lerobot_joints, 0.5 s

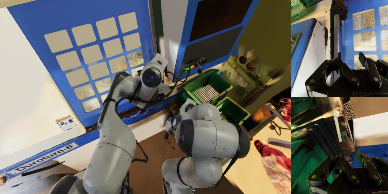R joints -10 -5 -2 -169 -5 189 -18, 427 -293 120, 42 -8 -90, -12 98 -15, 40. L joints 8 -31 -36 -129 3 147 -37, 502 -74 521, 73 -6 -68, 0 100 -10, 52. Camera -101 -21 1164, 55 -1 -83, -7 -100 -3
{"right_j1.pos": -10.5, "right_j2.pos": -4.8, "right_j3.pos": -2.2, "right_j4.pos": -168.7, "right_j5.pos": -5.1, "right_j6.pos": 189.3, "right_j7.pos": -17.6, "right_grip.pos": 45, "left_j1.pos": 7.6, "left_j2.pos": -31.5, "left_j3.pos": -36.1, "left_j4.pos": -129.3, "left_j5.pos": 3.0, "left_j6.pos": 146.9, "left_j7.pos": -37.5, "left_grip.pos": 59}

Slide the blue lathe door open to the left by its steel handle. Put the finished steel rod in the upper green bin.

{"right_j1.pos": -13.0, "right_j2.pos": 4.2, "right_j3.pos": -2.1, "right_j4.pos": -167.3, "right_j5.pos": 1.3, "right_j6.pos": 192.2, "right_j7.pos": -28.3, "right_grip.pos": 46, "left_j1.pos": 19.7, "left_j2.pos": -18.7, "left_j3.pos": -48.8, "left_j4.pos": -119.6, "left_j5.pos": 13.8, "left_j6.pos": 150.4, "left_j7.pos": -46.8, "left_grip.pos": 58}
